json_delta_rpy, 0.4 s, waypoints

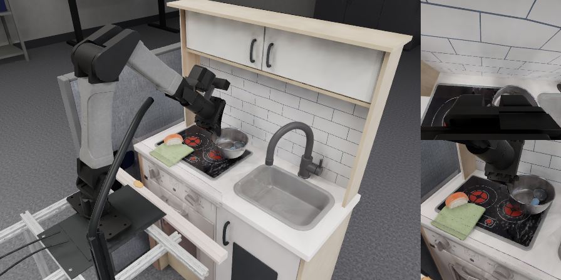R 435 -4 123, 73 -5 -68, 4 -99 11, 4. Camera -245 -619 682, 61 58 -54, 69 -73 0

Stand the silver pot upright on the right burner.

{"arm": {"position": {"x": -21.9, "y": 25.3, "z": 2.9}, "rotation": {"roll": -0.6, "pitch": 1.0, "yaw": -2.3}, "grip": 0.00}}
